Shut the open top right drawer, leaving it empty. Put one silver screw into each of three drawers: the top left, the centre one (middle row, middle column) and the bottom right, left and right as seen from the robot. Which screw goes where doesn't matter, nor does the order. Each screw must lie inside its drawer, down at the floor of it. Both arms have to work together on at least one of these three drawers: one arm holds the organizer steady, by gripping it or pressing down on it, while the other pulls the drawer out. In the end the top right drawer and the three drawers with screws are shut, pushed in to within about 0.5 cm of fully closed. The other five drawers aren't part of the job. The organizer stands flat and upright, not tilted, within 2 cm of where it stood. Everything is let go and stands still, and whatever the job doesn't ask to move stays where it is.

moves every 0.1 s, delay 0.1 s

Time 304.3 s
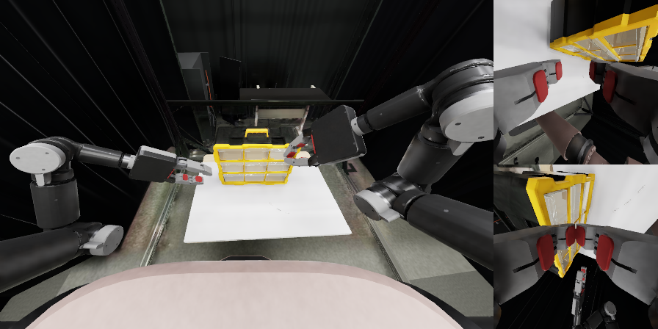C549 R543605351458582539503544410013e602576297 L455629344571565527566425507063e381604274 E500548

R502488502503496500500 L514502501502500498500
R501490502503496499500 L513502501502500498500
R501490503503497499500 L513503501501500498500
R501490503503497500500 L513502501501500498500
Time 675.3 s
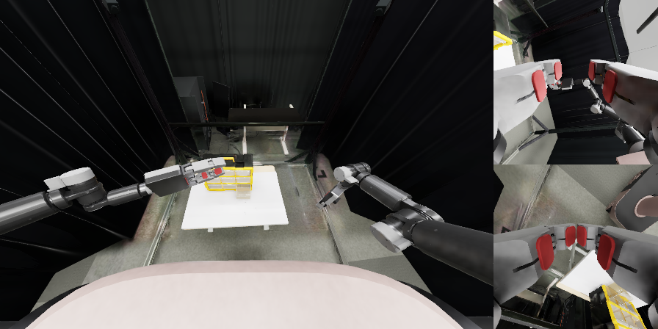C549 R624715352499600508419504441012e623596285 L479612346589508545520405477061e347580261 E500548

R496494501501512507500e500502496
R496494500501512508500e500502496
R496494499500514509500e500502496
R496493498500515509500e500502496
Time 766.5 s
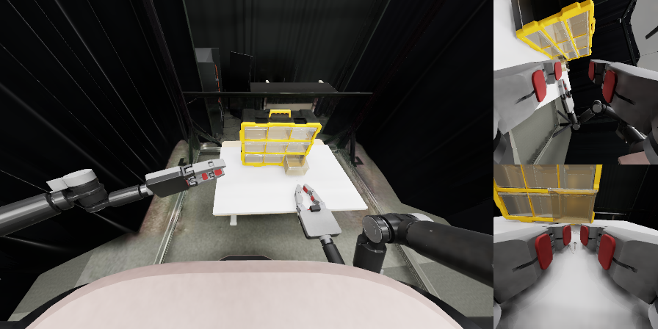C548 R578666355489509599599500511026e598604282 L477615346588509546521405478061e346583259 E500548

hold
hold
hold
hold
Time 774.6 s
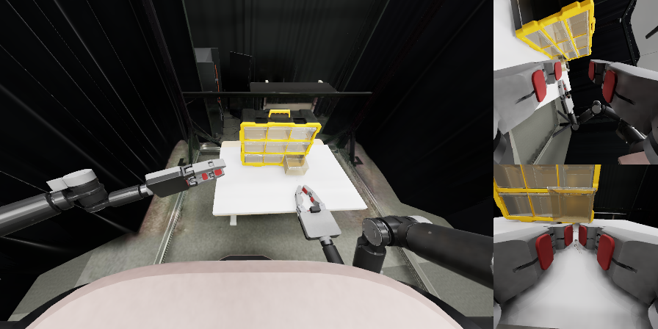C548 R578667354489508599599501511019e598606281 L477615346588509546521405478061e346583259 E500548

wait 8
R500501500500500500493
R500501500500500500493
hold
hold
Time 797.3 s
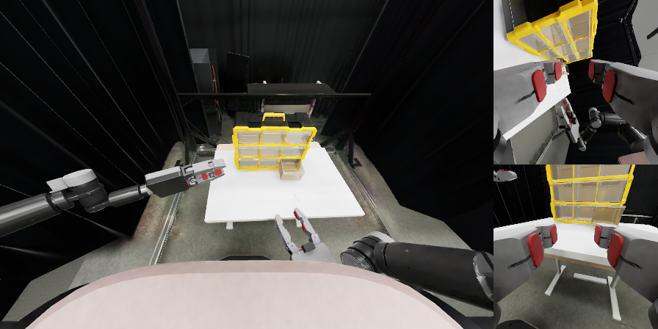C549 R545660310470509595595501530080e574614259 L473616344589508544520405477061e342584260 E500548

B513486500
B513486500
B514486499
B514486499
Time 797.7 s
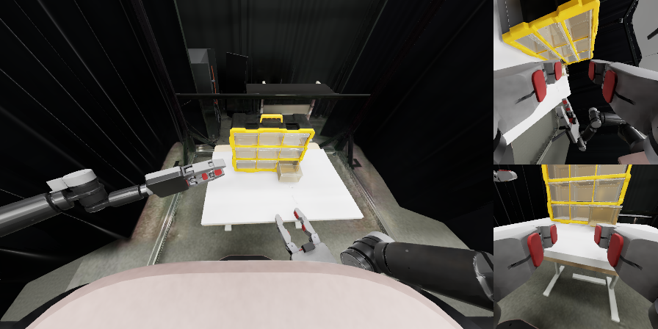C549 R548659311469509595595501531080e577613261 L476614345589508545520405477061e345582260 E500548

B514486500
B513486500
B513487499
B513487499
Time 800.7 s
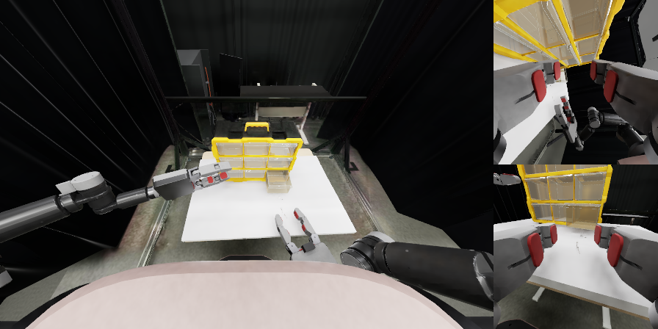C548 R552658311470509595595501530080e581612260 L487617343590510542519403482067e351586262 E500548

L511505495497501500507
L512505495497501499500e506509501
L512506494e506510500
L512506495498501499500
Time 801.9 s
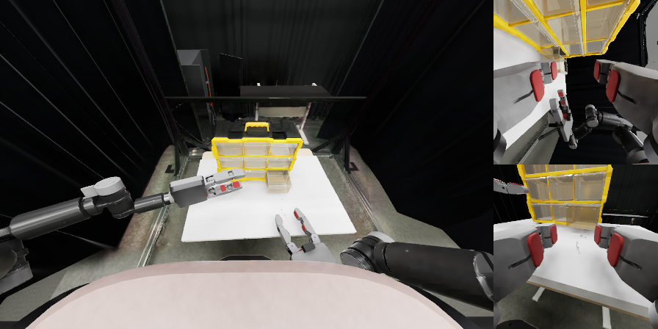C548 R552658311470509595595501530080e581612260 L500624337592512538516402492082e358591267 E500548

L511506495497501499507
L512506495497501499500e507508502
L512506495497501499500
L513505494498501500500
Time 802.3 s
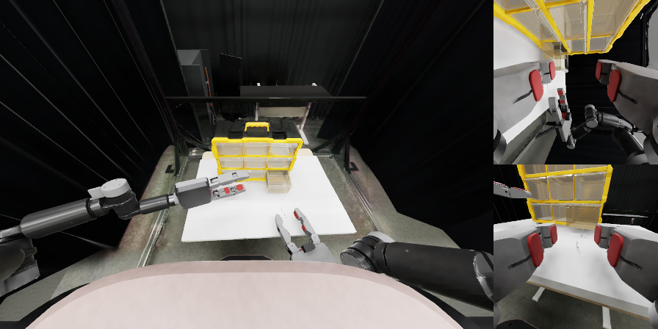C548 R552658311470509595595501530080e581612260 L505626335592513537515401496089e360593269 E500548

L510505496
L509504496498501499506
L511506496497501499506
L512506497497500499500
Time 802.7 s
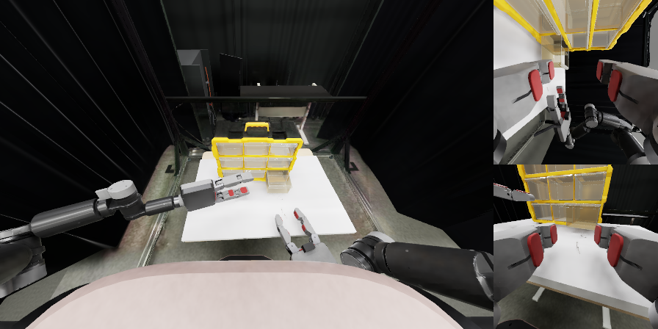C548 R552658311470509595595501530080e581612260 L509628333593513535515401499094e363594270 E500548

L513506496497501499500
L513506496497501499500
L509504497
L509504497499501500500
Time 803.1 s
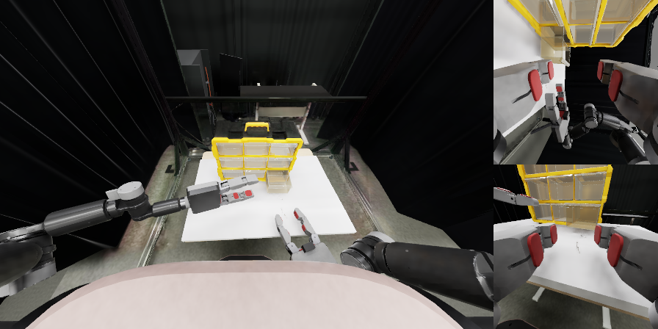C548 R552658311470509595595501530080e581612260 L514631331593513534513401502096e367596272 E500548

L511506497498501500500
L513505498
L513506497498501500500
L513506497
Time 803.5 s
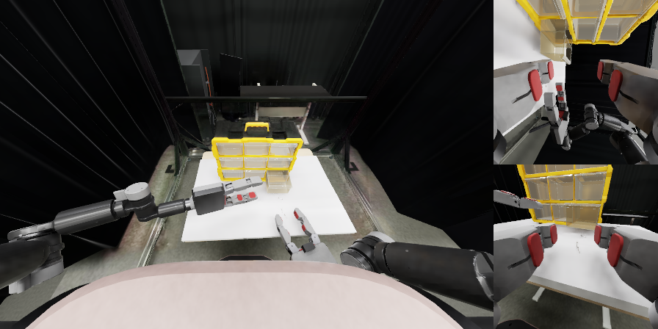C548 R552658311470509595595501530080e581612260 L519633330594514532513401505096e371598274 E500548

L513505498
L513505498500502500500
L513506498
L513506499
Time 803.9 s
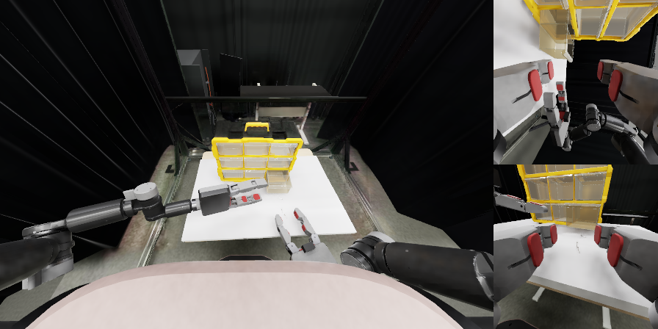C548 R552658311470509595595501530080e581612260 L524636330594515531514401505096e375599276 E500548

L510504499499501500500
L510504499
L512505500500501501500
L513506499
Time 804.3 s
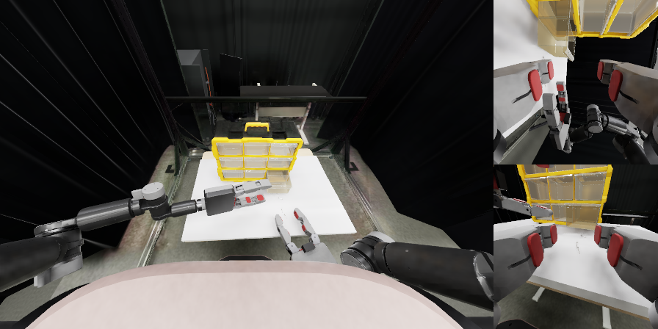C548 R552658311470509595595501530080e581612260 L529638329594516529514401506096e380601277 E500548

L513505499500502500500
L511505499
L510504500
L511505500500501501500
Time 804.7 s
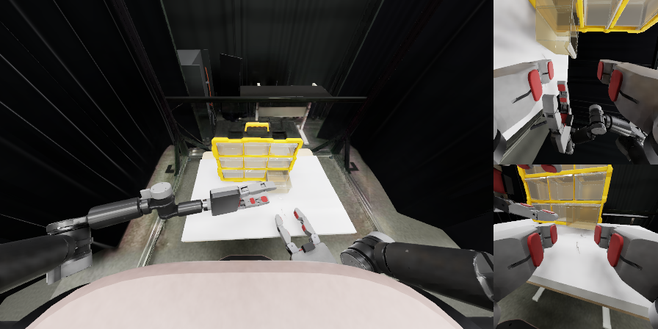C548 R552658310470509595595501530080e581612260 L533640329595516528515401506096e384602279 E500548

L511505500
L509503500
L508503500
L508503500
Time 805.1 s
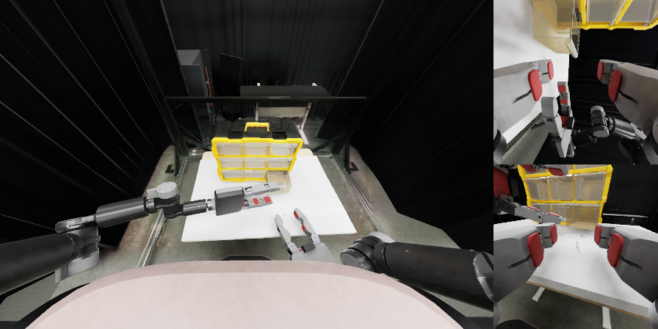C548 R552658310470509595595501530080e581612260 L537642329595517527516401506096e388602280 E500548

L506503500500501500500
L505503500
L505503500
L506502500
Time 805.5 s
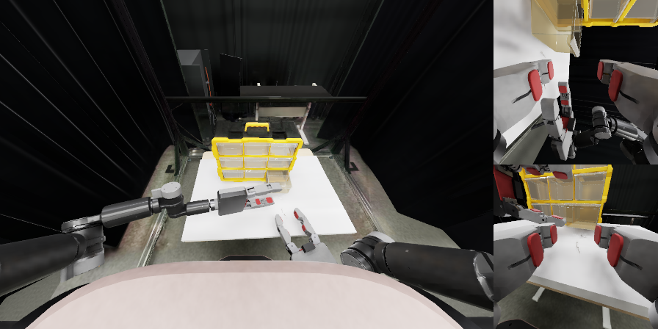C548 R552658310470509595595501530080e581612260 L540644329595517526516401505096e391603280 E500548

L505502500500501500500
L504502500
L504502500
L504501500
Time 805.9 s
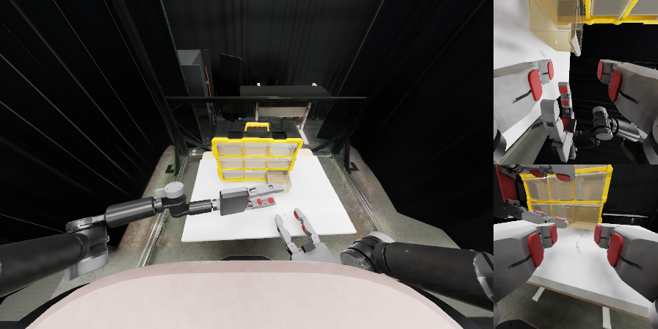C548 R552658310470509595595501530080e581612260 L542644329595517525516401505096e393603280 E500548

L503501500
L503501500
L503501500
L502501500500501501500
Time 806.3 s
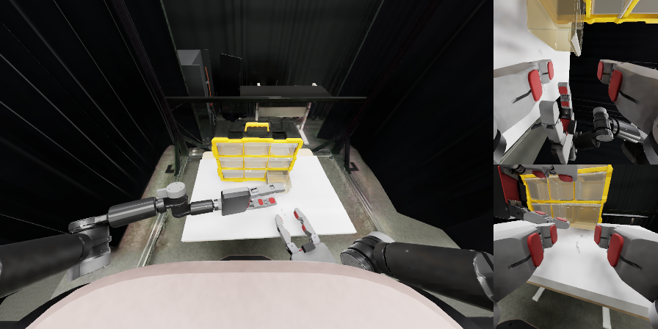C548 R552658310470509595595501530080e581612260 L543645329595517525516401505096e395604280 E500548

L502501500
L503501500e502504497
L502501499e502506495
L502500499
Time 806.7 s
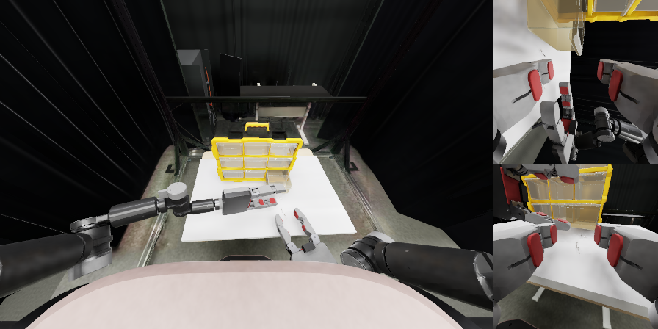C548 R552658310470509595595501530080e581612260 L544645329595518524517402505096e395604280 E500548

L502501500
L503501500
L503501500
L502501500
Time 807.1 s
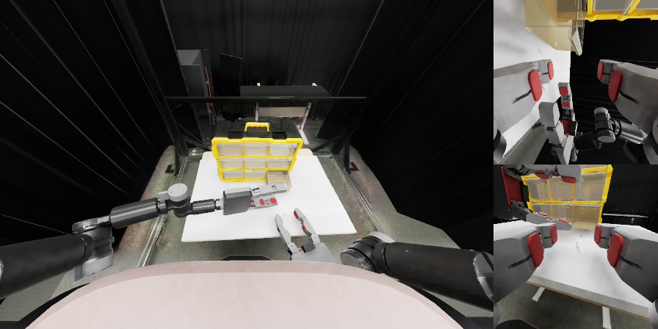C548 R552658310470509595595501530080e581612260 L545646329595517524517402505096e396605280 E500548

L502501500
hold
hold
hold
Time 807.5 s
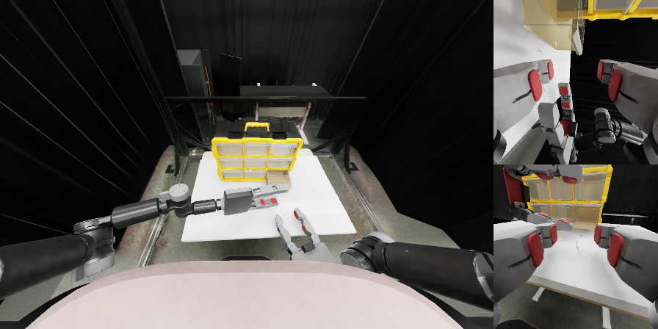C548 R552658310470509595595501530080e581612260 L546646329595517524517402505096e397605279 E500548

hold
L500500500500500500463
L500500500500500500463
hold
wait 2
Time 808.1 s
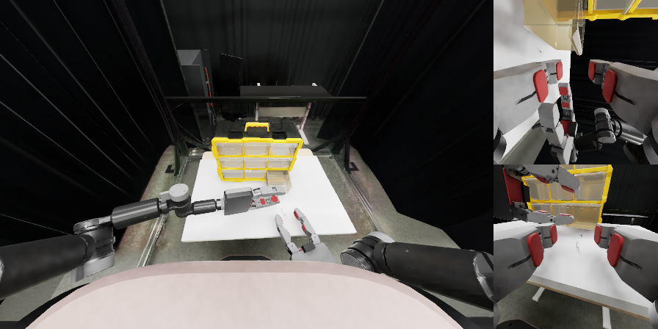C548 R552658310470509595595501530080e581612260 L546646329595517524517402505059e397605279 E500548

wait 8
L500500500500500500476
L500500500500500500476
hold
hold
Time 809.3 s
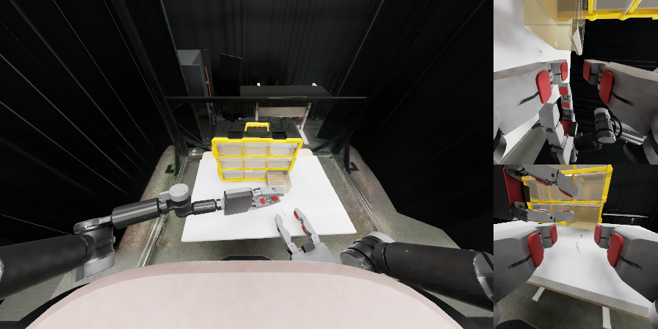C548 R552658310470509595595501530080e581612260 L546646329595517524517402505037e397605279 E500548

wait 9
L500500500500500500475
L500500500500500500475
hold
hold
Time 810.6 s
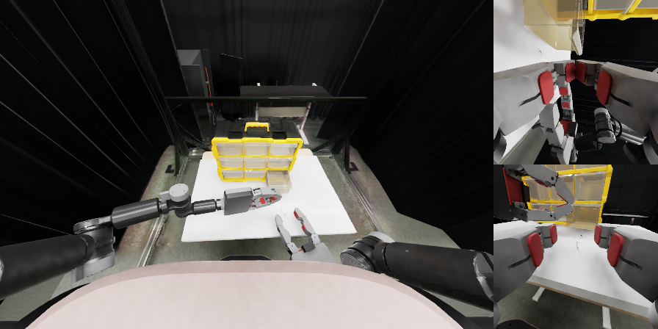C548 R552658310470509595595501530080e581612260 L546646329595517524517402505011e397605279 E500548

hold
hold
hold
hold
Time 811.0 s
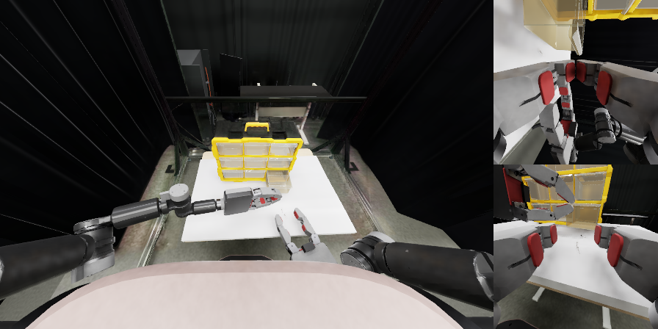C548 R552658310470509595595501530080e581612260 L546646329595517524517402505012e397605279 E500548

hold
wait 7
R501501501500498500481 L494501497500500500518
R501501502501497500481 L489502495500500500518
R501501503501496500500 L487504495499500500506
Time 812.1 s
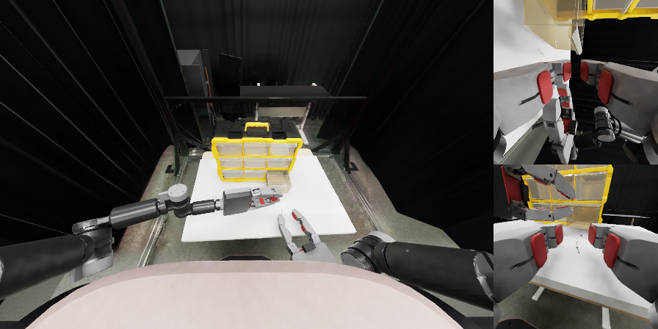C548 R553658311469509595595500532059e582612260 L544646328595517524517402505027e395605279 E500548

R501501502 L490503496
R501501502500498500483 L490502496500500500518
R500501503500497501483 L488502495500500500519
R501502503501496501500 L487504495500500500506
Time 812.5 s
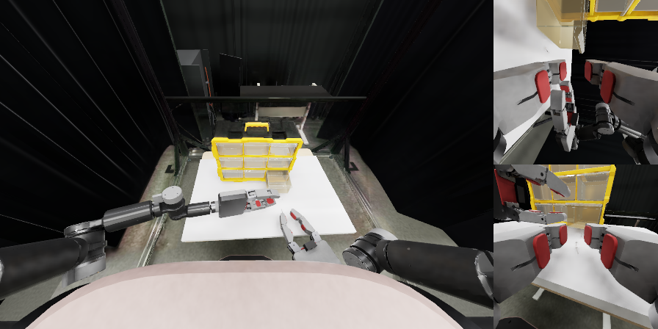C548 R553659312464508593593500536042e584612261 L540647326595517524517402505045e391606277 E500548

R501501502 L490503496
R501501503501497500484 L492504495500501500513
R501502503500496500481 L492504492500502500512
R501502503500496500500 L493504493
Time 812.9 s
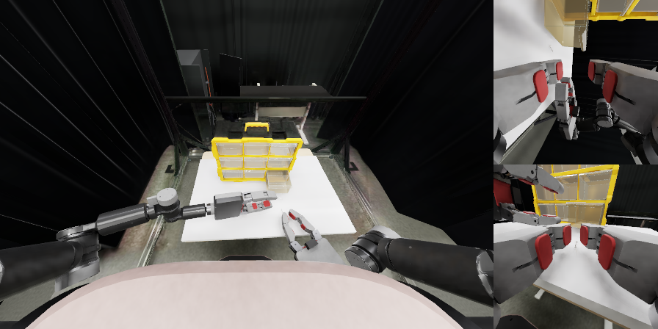C548 R553659313460507591592500540025e586612262 L536648324596517523516401506060e388607275 E500548

R500502503501497500500 L496505493500503500500
R500503503501497500500 L498506492500505499500
R500503502 L499505495500505499500e508509491
R500502502500498500500 L500503497500503500500e506508492
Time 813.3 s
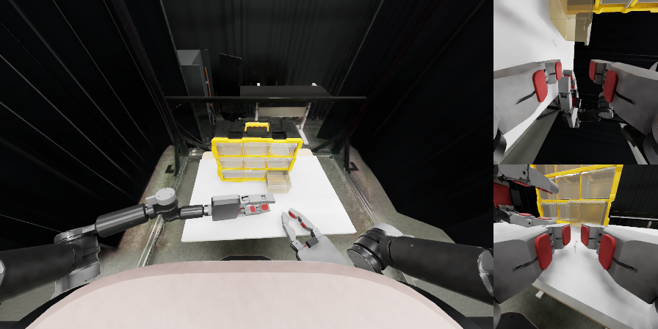C548 R553661314456506589590500544025e588612263 L534650321597517518516401504062e387608273 E500548

R499501501 L501503497501503500500
R499502501500499500500 L501503495500504499500
R499502501500498500500 L501503496
R499502501 L501503497500502500500
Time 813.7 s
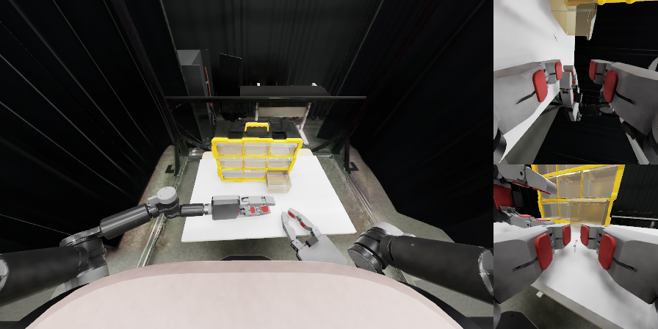C548 R553661314454506588589500546024e588612263 L534652319598516513516401503062e390610271 E500548

R500502502 L501503496500503500500
R500502501500499501500 L501502497500502500500
L501502498500502500500
R500501501 L501502498e507504497
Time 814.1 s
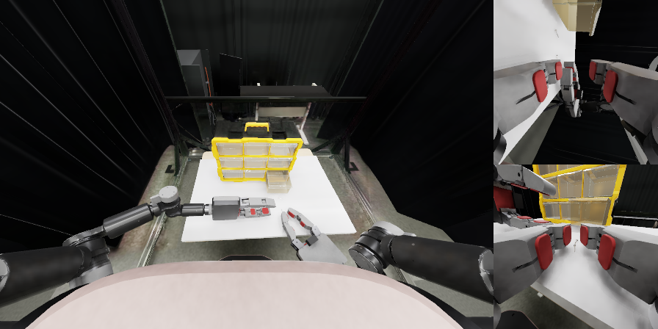C548 R553662315452506588588501548025e589612264 L535653317598516509516401503062e392611271 E500548

R499501501501499500500 L501501499500501499500e506504496
R499501500 L501501498500502499500
R500501500 L501501499
R500501501 L501501499
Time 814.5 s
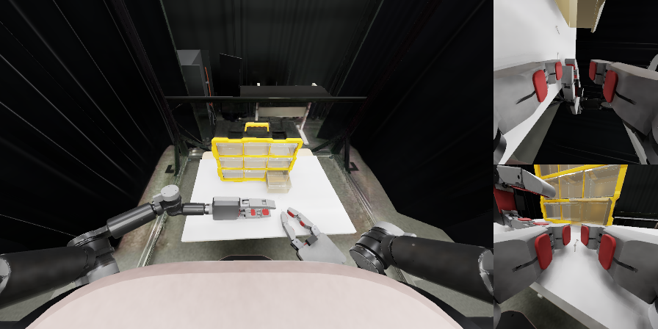C548 R553662315451505587587500549025e590612263 L535654316599516507515401502062e395611271 E500548

R500501501500499500500 L500502498500501500500
L500501498
R500501500 L500501499500501500500
L501501498500502500500
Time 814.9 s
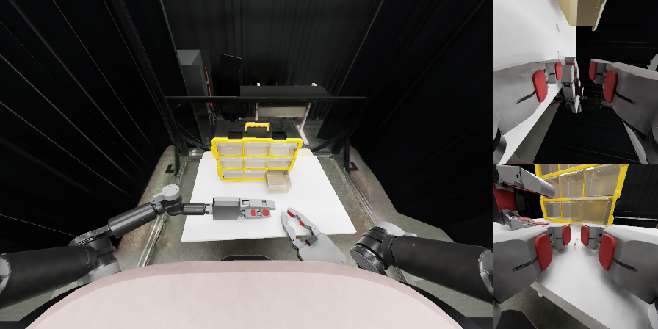C548 R553663315451505587587500549025e590612263 L535654315599516505515401502062e395611271 E500548

R499501500 L501501499
R499501501500499500500 L501501499501501500500
R500501501 L500501498
L500501498500501499500
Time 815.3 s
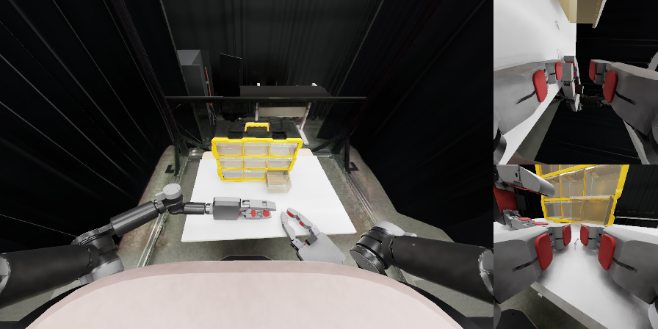C548 R552663316450505586587500550024e590612263 L535655314599515504515401502062e397611272 E500548

R500501500 L500502498
hold
hold
hold
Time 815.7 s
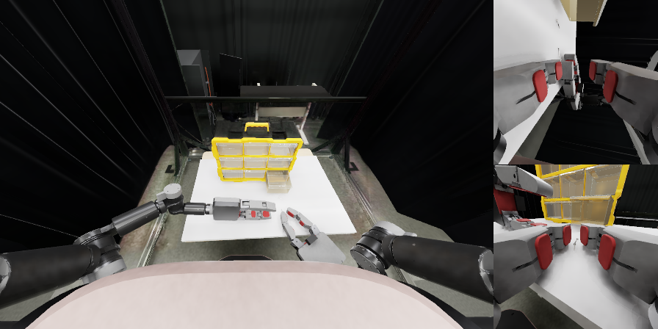C548 R553663316450505586587500550025e590612263 L535655314599515503515401501062e398611272 E500548

hold
hold
hold
hold
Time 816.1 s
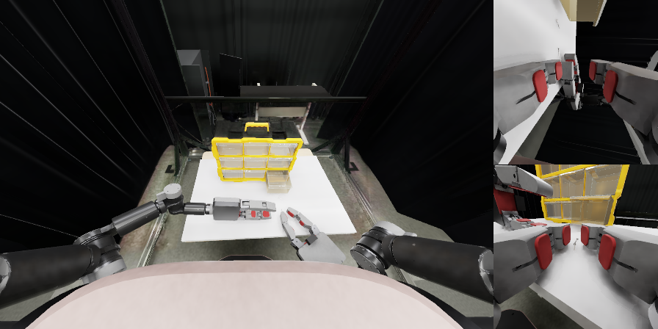C548 R553663316450505586587500550025e590612263 L535655314599515503515401501062e398611272 E500548

hold
hold
hold
hold
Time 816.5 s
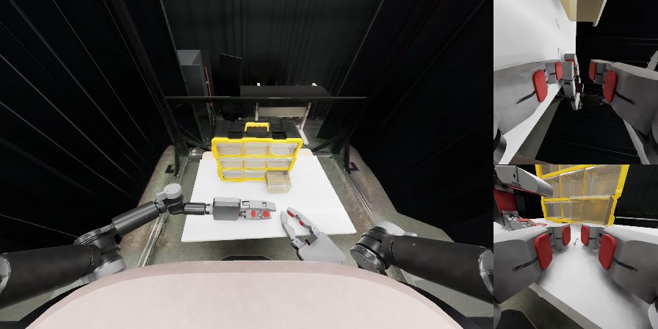C548 R553663316450505586587500550024e590612263 L535655314599515503515401501062e398611272 E500548

hold
hold
hold
hold
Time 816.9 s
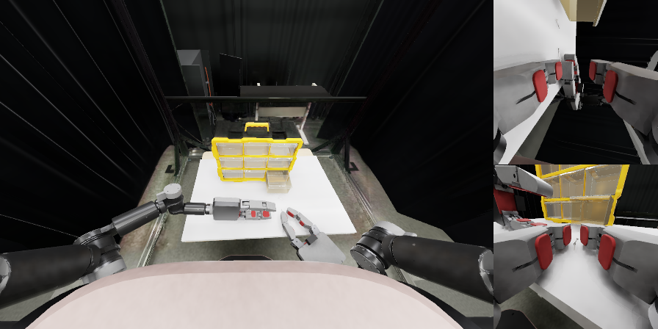C548 R553663316450505586587500550024e590612263 L535655314599515503515401501062e398611272 E500548

hold
hold
hold
hold
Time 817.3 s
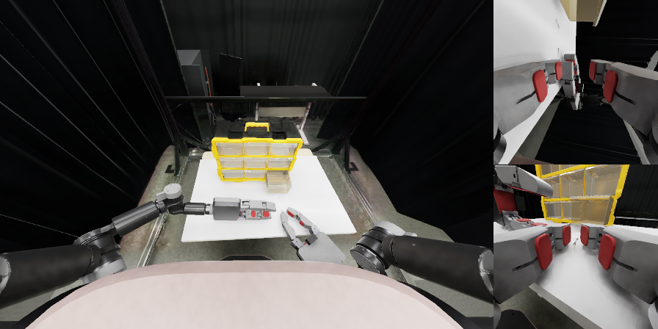C548 R553663316450505586587500550025e590612263 L535655314599515503515401501062e398611272 E500548

hold
hold
hold
hold
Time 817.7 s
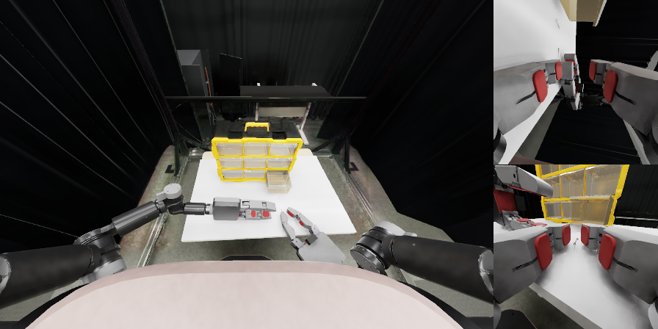C548 R553663316450505586587500550025e590612263 L535655314599515503515401501062e398611272 E500548

hold
hold
hold
hold
